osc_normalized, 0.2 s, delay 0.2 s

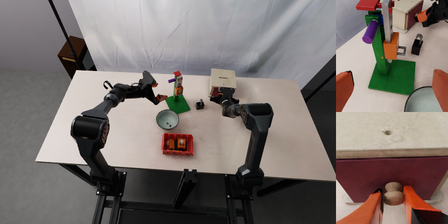R 515 -284 55, 86 -8 -51, -9 -100 0, 24. L 404 89 215, 47 -73 -50, -84 -54 1, 90. Camera -193 48 943, 54 0 -84, 2 -100 2

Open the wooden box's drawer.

[-0.145, 0.013, -0.001, 0.000, 0.000, 0.000, 1.00, 0.000, 0.000, 0.000, 0.000, 0.000, 0.000, -0.81]
